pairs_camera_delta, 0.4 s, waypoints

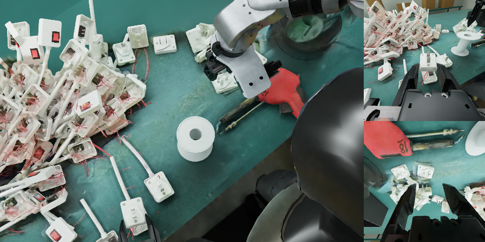R 79 -98 773, -3 26 97, -84 51 -16, 53. L -75 166 689, -27 -75 60, 96 -23 15, 34. Camera 770, -1 -33 -94

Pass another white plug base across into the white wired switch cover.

R: position x=+6 y=+1 z=+10 rotation rx=-3.2 ry=+3.5 rz=+6.1 grip=-1 | L: position x=+7 y=+6 z=+7 rotation rx=-1.2 ry=+1.3 rz=-9.0 grip=-6
